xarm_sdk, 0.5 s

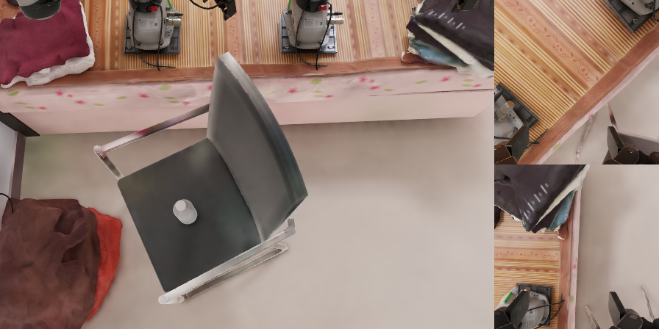R -250 -604 468, 0 0 -100, -100 -7 0, 89. L -155 30 279, -2 2 -100, -70 -72 0, 89. Camera -980 -72 1459, 26 1 -96, 0 -100 -1
right.set_servo_cartesian([-250.4, -603.9, 467.6, 179.8, 0.1, -85.7])
right.set_gripper_position(850)
left.set_servo_cartesian([-155.1, 30.2, 278.6, 179.8, 1.5, -44.1])
left.set_gripper_position(850)

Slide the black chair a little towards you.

right.set_servo_cartesian([-382.4, -445.7, 501.8, 179.2, -4.5, -107.1])
left.set_servo_cartesian([-297.7, 125.5, 273.7, 177.6, 5.0, -53.8])
